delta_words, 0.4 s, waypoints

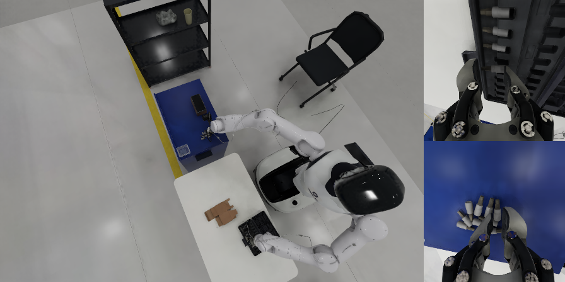R -17 1356 513, -29 94 17, 91 21 37, 13. L 278 1485 -274, -21 97 -9, 84 23 49, 31. Camera 1531, 0 95 30, 100 0 0

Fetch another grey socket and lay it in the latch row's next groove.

R left 4 down 14 away 3 tipaway 0 close 1 L down 11 tipaway 0 close 10
